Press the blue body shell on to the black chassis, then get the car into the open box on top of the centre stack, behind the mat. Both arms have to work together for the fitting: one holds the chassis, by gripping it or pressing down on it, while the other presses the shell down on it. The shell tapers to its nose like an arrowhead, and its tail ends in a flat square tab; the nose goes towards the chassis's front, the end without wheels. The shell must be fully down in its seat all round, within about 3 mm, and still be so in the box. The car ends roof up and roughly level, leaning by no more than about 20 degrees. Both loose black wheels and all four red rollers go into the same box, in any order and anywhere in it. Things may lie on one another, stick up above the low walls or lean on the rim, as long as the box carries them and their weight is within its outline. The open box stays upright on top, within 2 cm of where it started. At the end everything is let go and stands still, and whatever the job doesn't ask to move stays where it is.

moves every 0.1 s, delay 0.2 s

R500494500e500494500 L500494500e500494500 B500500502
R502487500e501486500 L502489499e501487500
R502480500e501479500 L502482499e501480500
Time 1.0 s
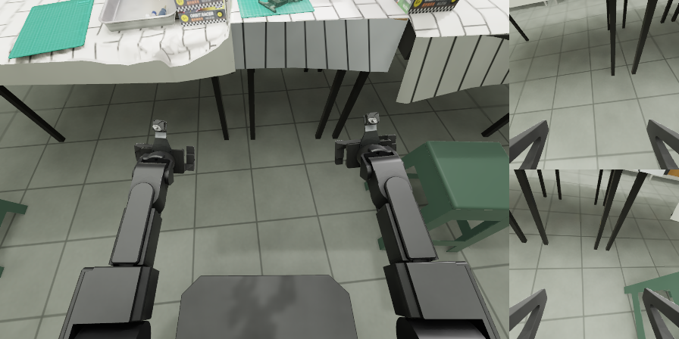C560 R569630347507554584599485501099e577606230 L436633346490556582599514502099e432606229

R501474500e501474500 L502475500e501474500
R501469500e501469500 L502470500e501469500
R501465500e501465500 L502467500e501466500
R501462500e500461500 L502463500e501462500
R500458501e500457500 L501460501e501458500
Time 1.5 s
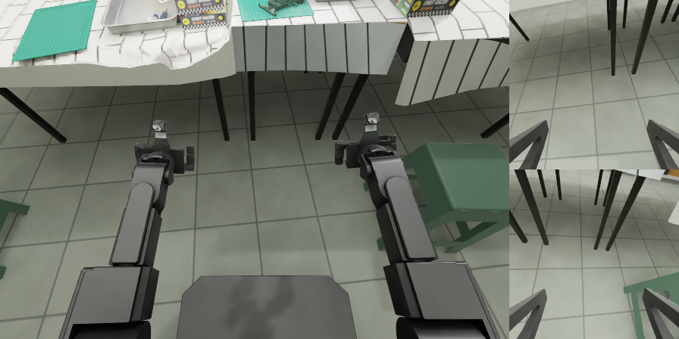C560 R573628349508555583599485501099e581604232 L440631347490557582599514502099e436604231

R500457501e500453500 L501459501e501454500
R501457501e499450500 L500459501e501450500
R502456502e498446500 L502459501e502446499
R501456502e497442500 L502459501e504442499
R502456502e497438499 L503459501e505439499
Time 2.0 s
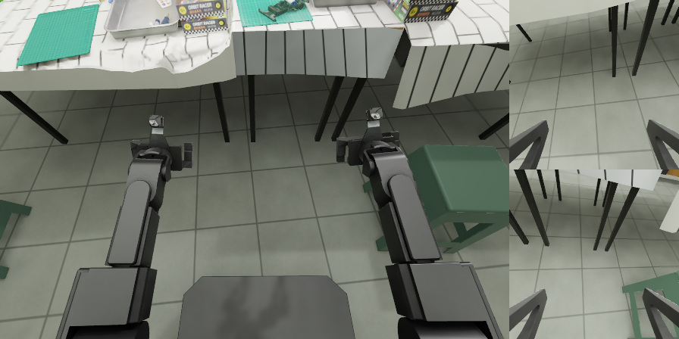C560 R570626350507555583599485502099e580606234 L437628348489557581599514504099e433606231

R501455503e496435499 L502458501e506435499
R501462503e494438499 L502465502e506438499
R500468504e493442499 L502472502e508442499
R501467503e492438499 L503471501e508438499
R501471502e492441499 L502474501e508441499
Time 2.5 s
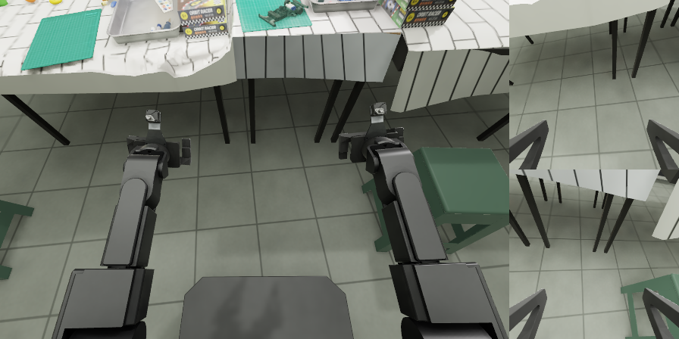C558 R575620353507554584599485501099e585604237 L441623351489556582599514504099e436604234

R501466503e492437499 L503470501e508437499
R501470502e492440499 L502473501e508440499
R501466503e492436499 L502469501e508436499
R501469503e492439499 L502473501e508439499
R501471503e492442499 L502475502e508442499
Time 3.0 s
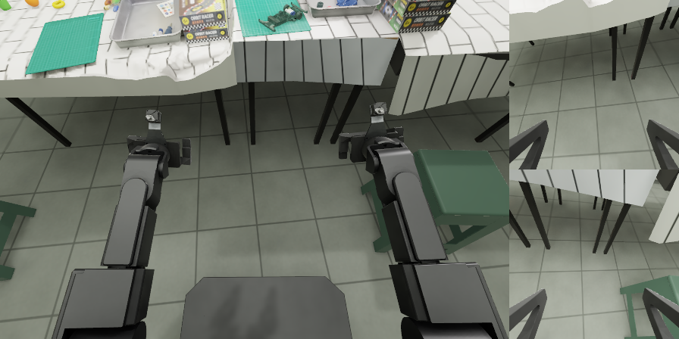C560 R571624348507555583599485501099e581607232 L438627345489556582599514504099e432608229

R501468503e492438499 L502472501e508438499
R501471502e492441499 L502474501e508441499
R501466502e492437499 L502469501e508437499
R501470502e492440499 L502473501e508440499
R501466503e492436499 L502469501e508436499
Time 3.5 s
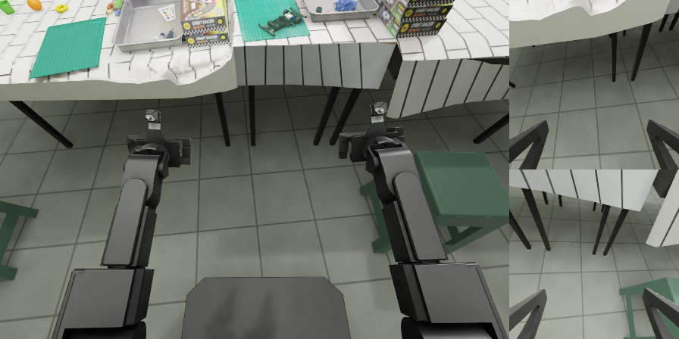C558 R569621351508555583599485501099e579604235 L436623349489556582599514503099e430604233

R501469503e492439499 L502473501e508439499
R501472503e492442499 L502475501e508442499
R501468503e492438499 L502472501e509438499
R501471502e492441499 L502474501e509441499
R501466502e492437499 L502470501e509437499
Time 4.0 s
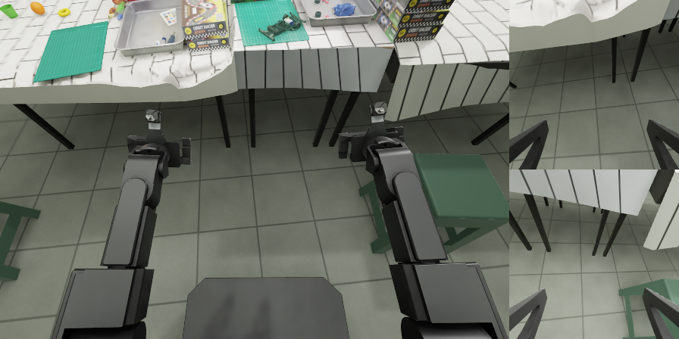C559 R572622349507554584599485501099e583605232 L439624346489556582599514504099e434606230

R501470502e492440499 L501473501e509440499
R501466503e492436499 L502469501e509436499
R501469503e492439499 L501473501e509439499
R501472503e492442499 L502475501e509442499
R501468503e492438499 L501471501e509438499
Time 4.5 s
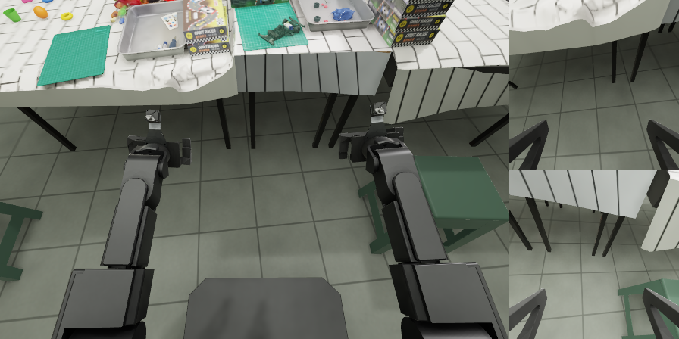C559 R566621353507555583599485502099e577605237 L433624349488557582599514504099e428605233

R501471502e492441499 L501474501e509441499
R501467502e492437499 L501470501e509437499
R501470502e492440499 L502474501e509440499
R501466502e492436499 L502469501e509436499
R501469502e492439499 L501473501e509439499
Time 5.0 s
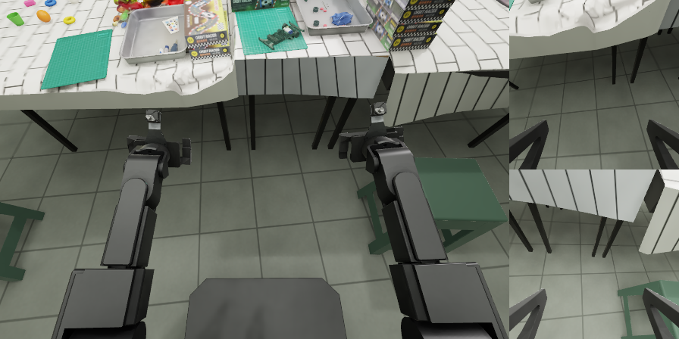C559 R570621350507555583599485501099e581604233 L437623347489556582599514504099e432604231

R501472503e492442499 L501476501e509442499
R501468503e492438499 L501472501e509438499
R501471502e492441499 L502474501e509441499
R501467502e492437499 L502469501e509437499
R501470502e492440499 L501473501e509440499
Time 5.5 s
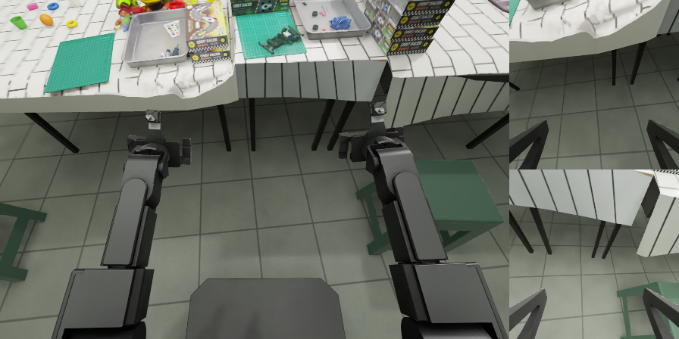C560 R575623350509554583599485499099e584607233 L442626350491556582599514502099e435607234

R501466502e492436499 L501468501e509436499
R501469502e492439499 L501473501e509439499
R501472503e492442499 L502475502e509442499
R501468503e492438499 L501472501e509438499
R501471502e492441499 L501473501e509441499
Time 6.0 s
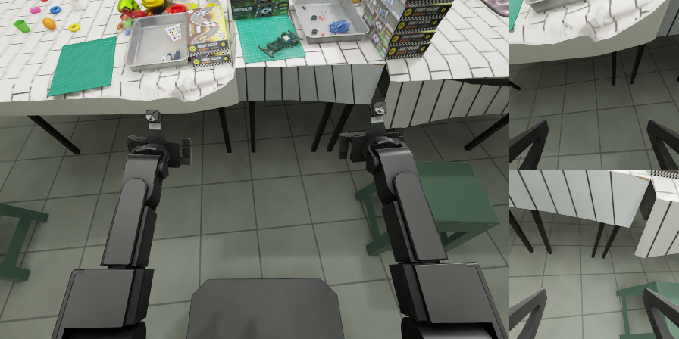C559 R565622347508554584599485501099e574606231 L431625346489556582599514503099e426606229

R501469502e492439499 L501472501e509439499
R501473502e492442499 L502476501e509442499
R501475502e492445499 L502478501e509445499
R501479502e492448499 L502481501e509448499
R501482501e492451499 L502484500e509451499
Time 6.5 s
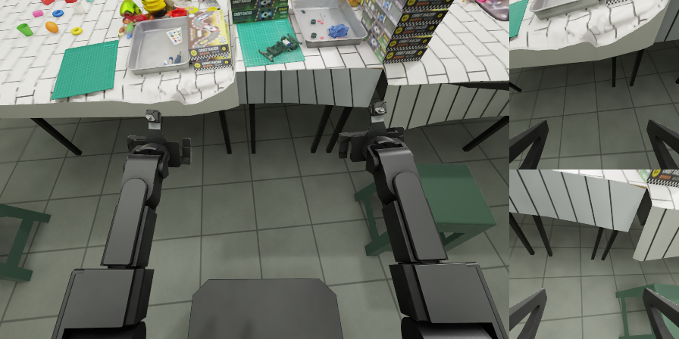C560 R568624350507553584599485501099e579608233 L435627347489555583599514504099e430608230

R502483500e493454499 L502485499e508454499
R501483500e494457499 L501485499e507457499
R501483500e494460499 L501485499e507460499
R501484500e494463499 L501485499e507463499
R500483500e494466499 L502484500e507466499
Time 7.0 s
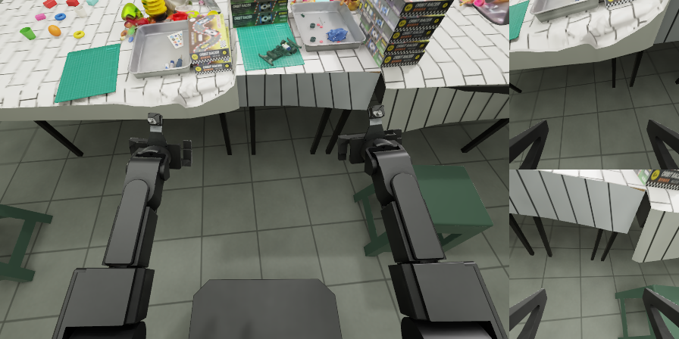C560 R568628349508554584599484501099e577609232 L434631347490556582599514502099e428609230

R499483500e495469499 L502483500e506469500
R500483500e496471499 L501483500e504471500
R500484499e497474499 L500483500e502474499
R501484499e498477499 L500483500e502476500
R500483500e499479499 L500483500e502479500
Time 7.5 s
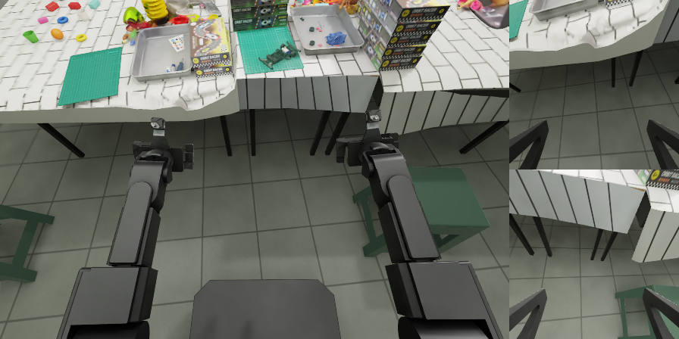C559 R571629358506554584599485502099e581607241 L438633353489556582599514504099e435607236

R500484500e499482500 L501484500e501482500
R500487500e500485500 L500487500e500485500
R500490500e500488500 L501490500e500488500
R499493500 L501492501
R499496500 L501495501
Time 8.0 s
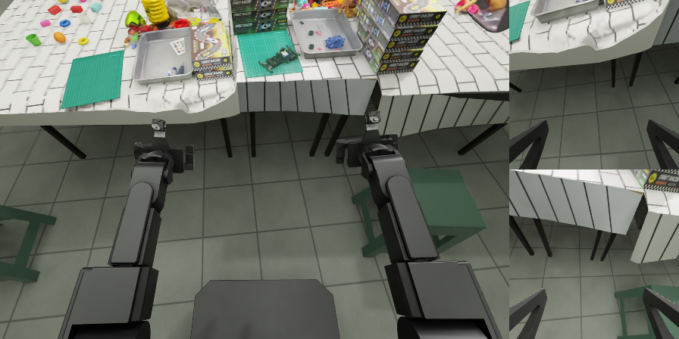C560 R573630352507554584599485501099e582608235 L440634349489556582599514503099e436608232

L501497501
hold
hold
R501497496498501502500 L510497491499505504500
R502494492495502503500 L520495481497509509500
R504488489494504505500 L533489470497514514500
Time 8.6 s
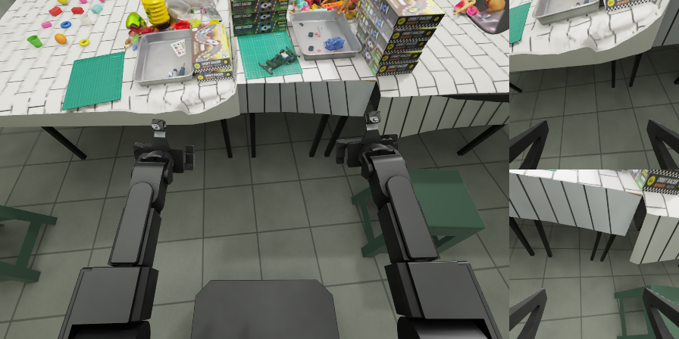C559 R569629351508556582599485501099e576605234 L435632348490557582599515502099e430605230

R504485488495504506500 L539488461496518516500
R504485485494505506500 L540485459497520516500
R506485482492507506500 L539483460498520517500
R505483482492507507500 L541482460498520516500
R504481482492507507500 L543483459498520515500
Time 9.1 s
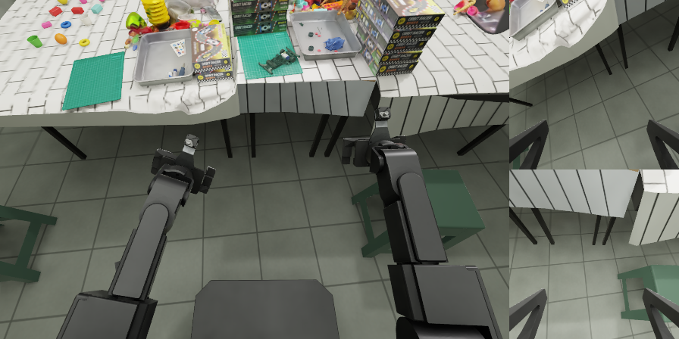C559 R571625344509569572600493494099e575605233 L454629331496562578587540473099e427604222

R506482483492507506500 L542483460498520516500
R505481484493507506500 L542485459498521515500
R505480485493507505500 L542484459499522514500
R505479486493508505500 L541486458499522514500
R506478488493508505500 L541486458499522514500
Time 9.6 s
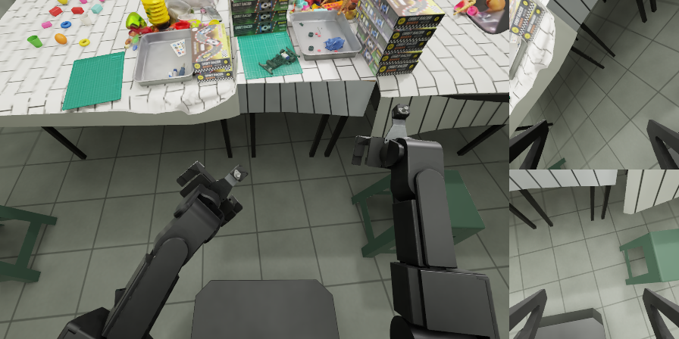C559 R574621333510583555598501482099e573606233 L475623312503567574559559444099e423603218

R507476490494508504500 L542486458500522513500
R507481489494508503500 L542489459500522513500
R504483495498505502500 L525490475500513507500
R503483494496505502500 L527487476501513506500
R505480489493508502500e679385563 L532485468501517511500
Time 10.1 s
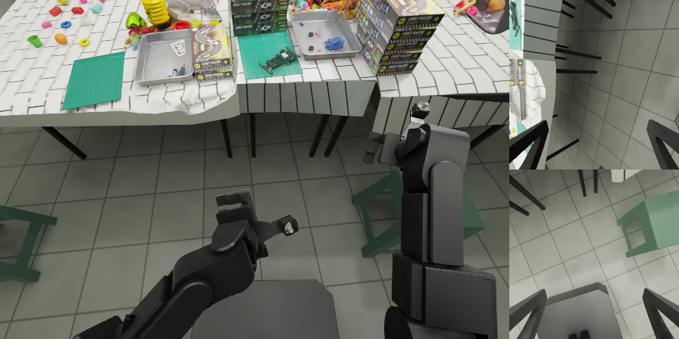C559 R576616326510591540595503469099e580601238 L494621293511572569522566428099e424603220

R514477482487503495500e680366578 L547482457500523511500
R524478474482507494500e638363585 L549479462502523509500
R526484463479511495500e593376572 L547480464503522509500e539511504
R527495462482509493500e556413543 L530486479502513505500e528508498
R525496476491505492500e529450519 L515491492500504498500
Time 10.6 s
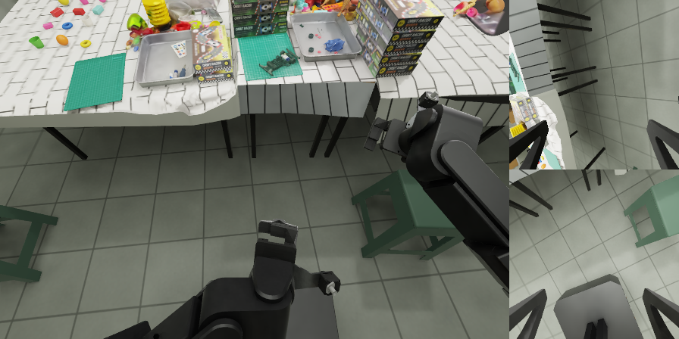C560 R576611321504595530590510457099e616580250 L513619273517574565479567429099e433606221

R509496493498499497500 L501497497
R494499498 L498500497
R495499498 L498500497
R497499498 L498500497
R497499498 L498500497
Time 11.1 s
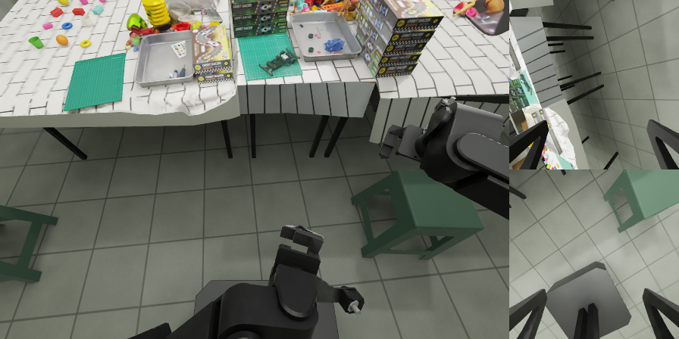C560 R584610315512597522588500452099e627562258 L518616272520573565478568430099e439608221

R498500498 L499500498
hold
hold
hold
hold
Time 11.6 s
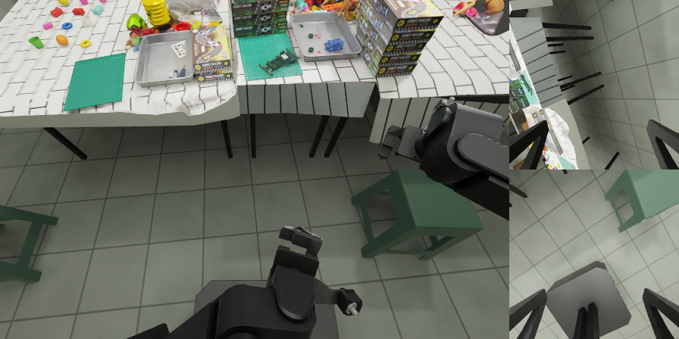C560 R583610315512597522588500453099e627562258 L517617272520573565477568430099e439608222

hold
B505500500
B510500500
B515501500
B519501500
B520501500
B521501500
B521501500
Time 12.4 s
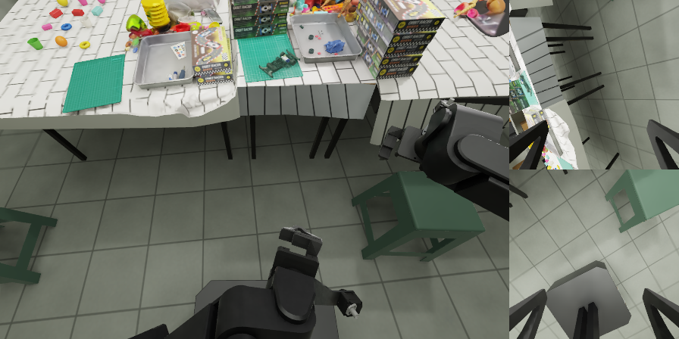C560 R583610316512597522588500453099e627563259 L517617273520574565477568430099e438608223

B521501500
B521501500
B521502500
B521502500
B520502500
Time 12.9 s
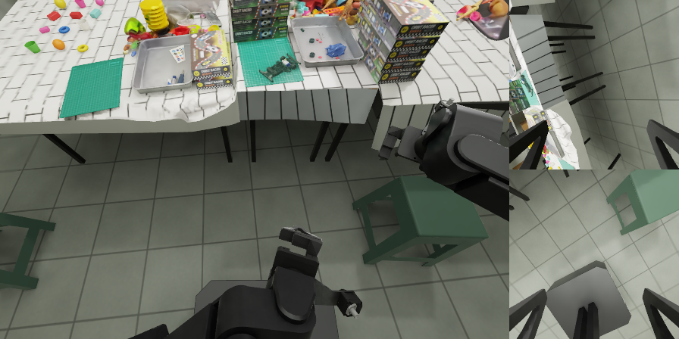C560 R583612317511597522589500454099e628565261 L518619273519574565478568430099e440610222

B520502500
B520502500
B521502500
B521502500
B521502500
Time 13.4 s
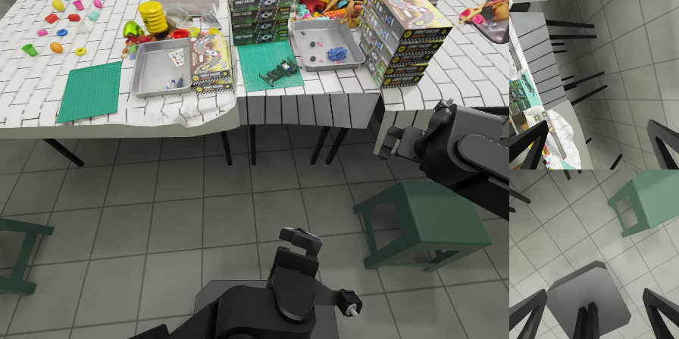C560 R583611316512597522588500453099e627564259 L517618273520574565478568430099e438609222

B521502500
B521502500
B521503500
B521503500
B521503500
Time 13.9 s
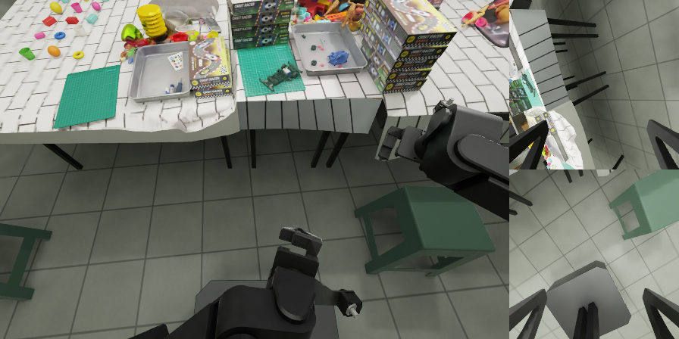C560 R581612317511597522589500454099e625565261 L515619274519574565478568430099e437610222

B520502500
B520502500
B520502500
B521502500
B521502500
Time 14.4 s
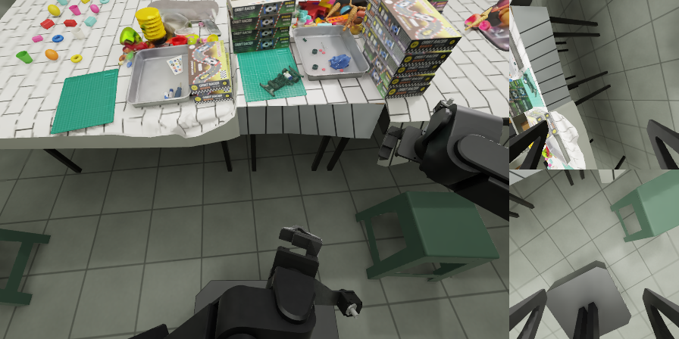C560 R583611316511597522588500453099e627564260 L517618273520574565478568430099e439609223

B521502500
B521502500
B521503500
B521503500
B521503500
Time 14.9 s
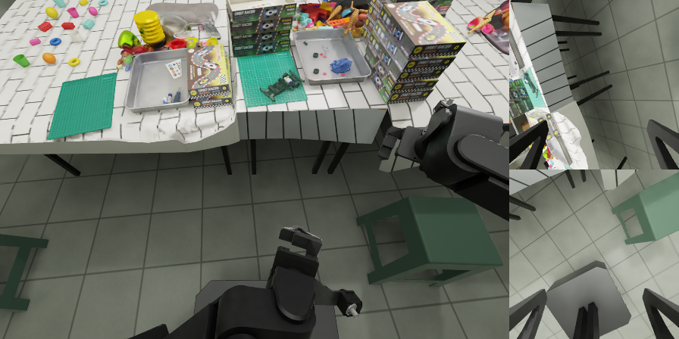C560 R583609319511597522589500454099e627562262 L517616275519574565478568430099e439607224

B521502500
B521502500
B520502500
B520502500
B520502500
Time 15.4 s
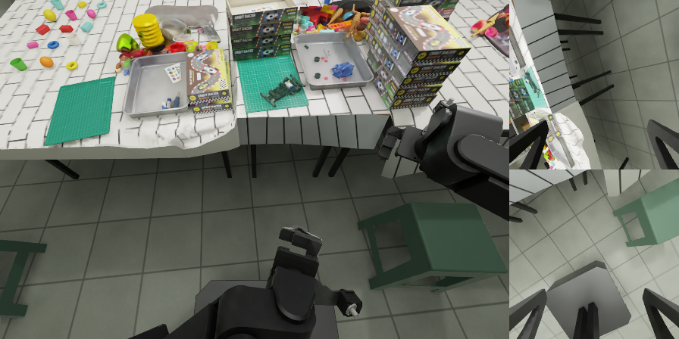C559 R588611317511597522589500454099e633564260 L523618273519574565478568430099e445609222

B521502500
B521502500
B521503500
B521503500
B521503500
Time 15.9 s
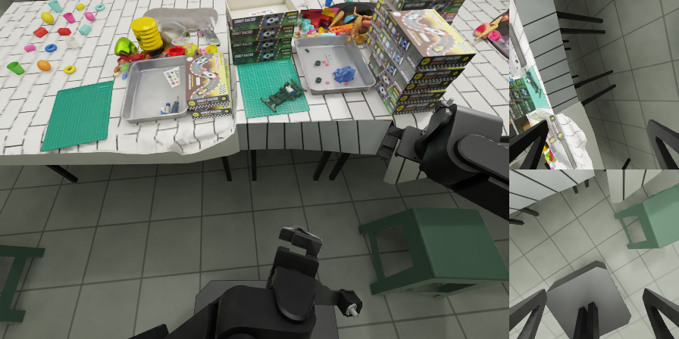C560 R583610317511597522589500454099e627562261 L517617274519574565478568430099e439607222

B521502500
B521502500
B521502500
B521502500
B520502500
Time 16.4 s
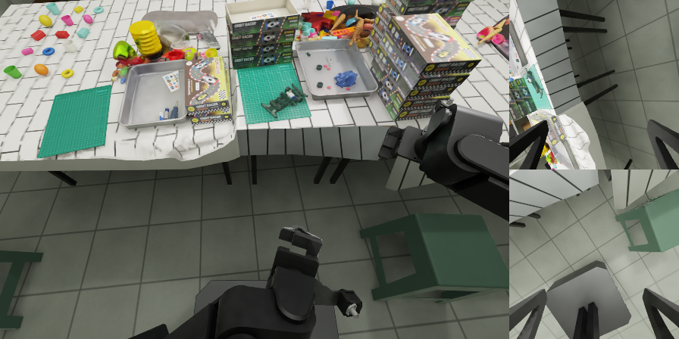C560 R583614315511597522588500453099e627566259 L517621272520574565478568430099e439611221

B520502500
B520503500
B521503500
B521503500
B521502500
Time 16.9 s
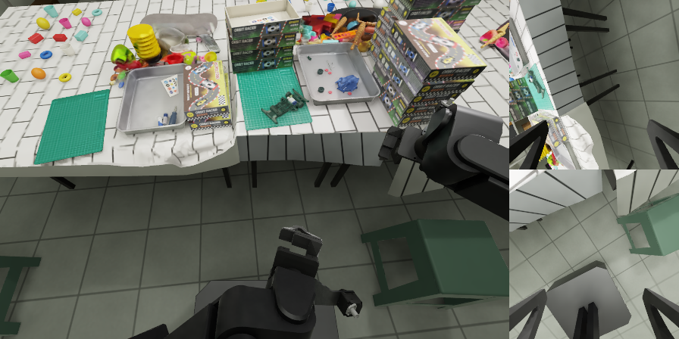C560 R581613317511597522589500454099e626566261 L516620272519574565479568430099e438611221

B521502500
B521502500
B521502500
B521502500
B521502500
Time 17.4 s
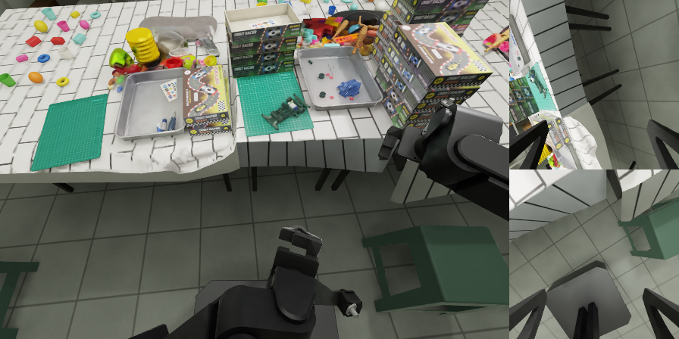C560 R583611320511597522588500453099e627564263 L517618276520574565478568430099e439609226

B521503500
B520503500
B520503500
B520502500
B521502500
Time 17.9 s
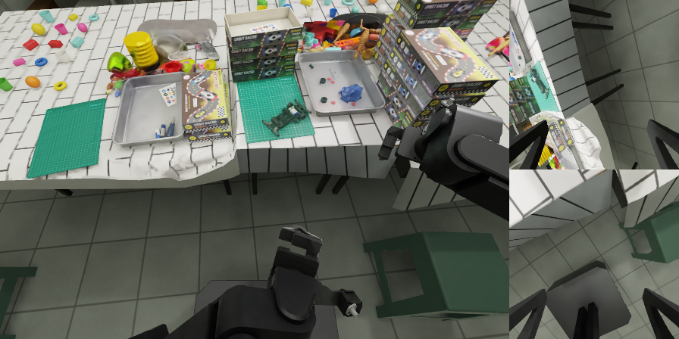C560 R578610317511597522589500454099e623563261 L513617273519574565479568430099e435608221

B521502500
B521502500
B521502500
B521502500
B521502500
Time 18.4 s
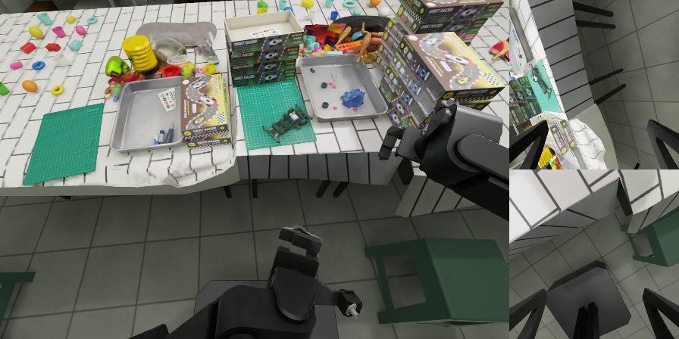C560 R581611319511597522589500454099e625563263 L515618275519574565478568430099e437608223

B521503500
B521503500
B520503500
B520502500
B520502500
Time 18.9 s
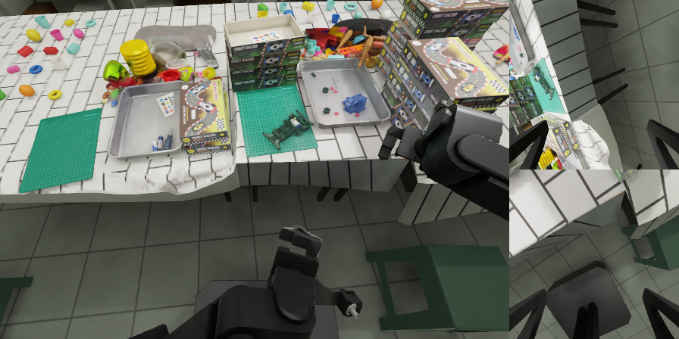C559 R584610320511597522588500453099e628563263 L518617276520574565478568430099e439608225

B521502500
B521502500
B521502500
B521503501
B521503500
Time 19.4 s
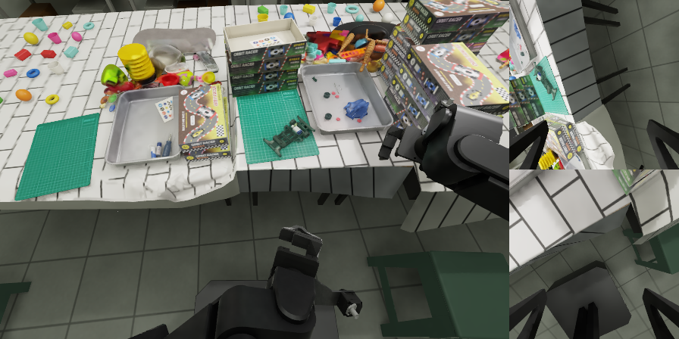C559 R583611321511597522589500454099e627563265 L517618276519574565479568430099e440608225

B521503500
B521502500
B521502500
B521502500
B520502500
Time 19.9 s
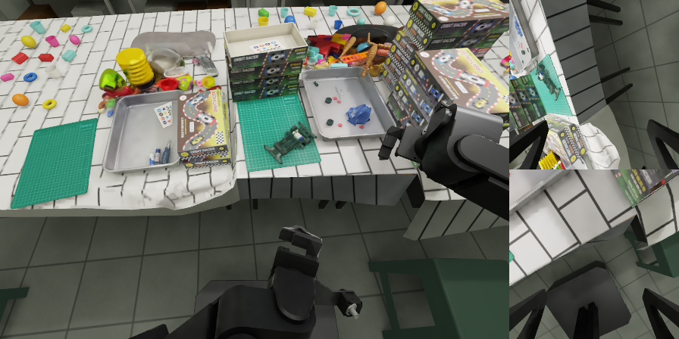C559 R582608317511597522588500453099e626561261 L516615274520574565478568430099e438606223

B520502500
B520502500
B521502500
B521503500
B521503500
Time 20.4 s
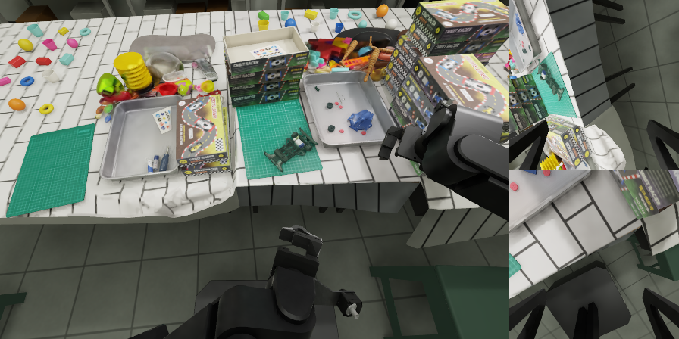C560 R583612318511597522589500454099e628565262 L518619274519574565479568430099e440610222

B521503500
B521502500
B521502500
B521502500
B521502500
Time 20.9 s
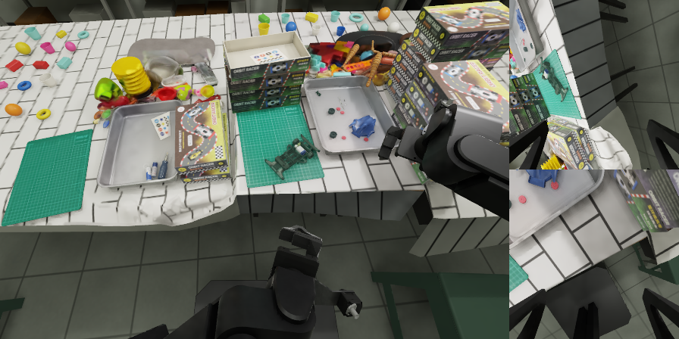C560 R580613315511597522588500453099e624566258 L514620271520574565478568430099e436611221

B521502500
B520502500
B520503500
B520503500
B521503500
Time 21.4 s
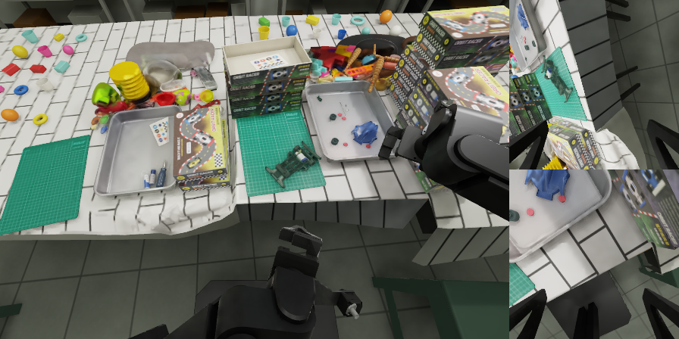C560 R584609318511597522589500454099e629562261 L519616274519574565478568430099e441607222

B521502500
B521502500
B521502500
B521502500
B521502500
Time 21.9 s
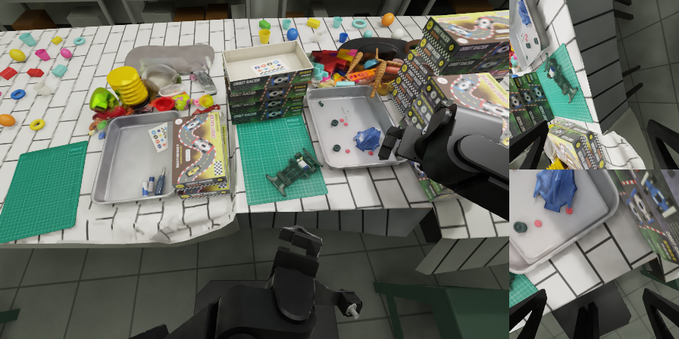C559 R584611320511597522589500454099e629564263 L519618276519574565479568430099e441609224

B521502500
B521502500
B520503500
B520503500
B520503500
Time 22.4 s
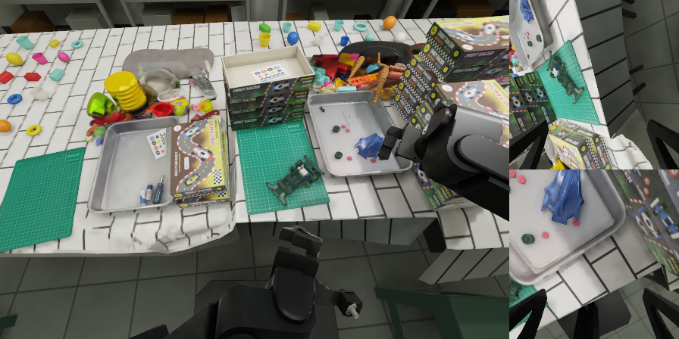C560 R580608318512597522588500452099e623561261 L513615275520574565477568430099e435606225

B521502500
B521502500
B521502500
B521502500
B521502500
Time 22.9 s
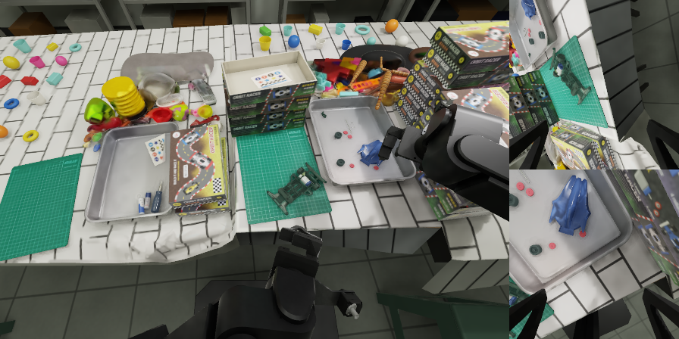C560 R583613317511597522589500454099e628566261 L518620274519574565478568430099e440611222

B521502500
B521503500
B521503500
B521503500
B520502500
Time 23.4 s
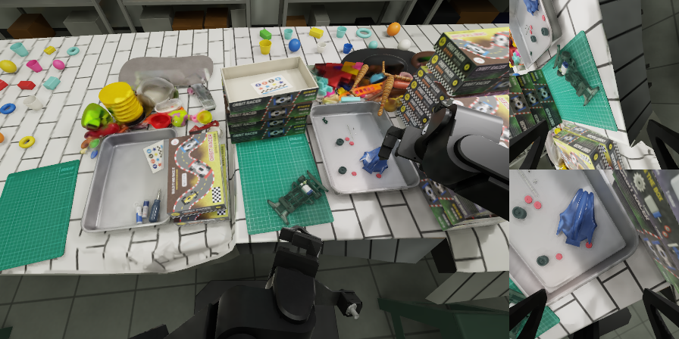C559 R579613318511597522589500454099e624565262 L514620274519574565479568430099e436610223

B520502500
B520502500
B521502500
B521502500
B521502500
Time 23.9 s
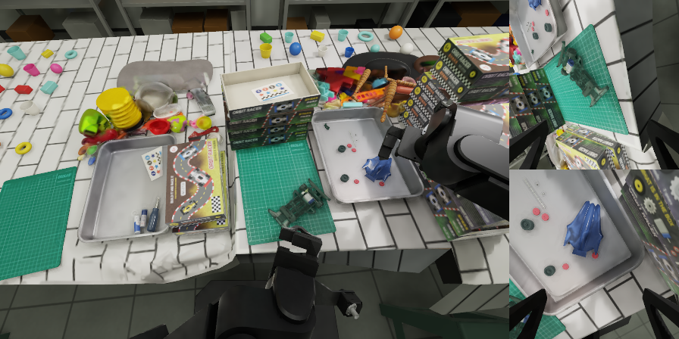C560 R584613318511597522588500453099e628566261 L518620274520574565478568430099e440611223

B521503500
B521503500
B521503500
B521502500
B521502500
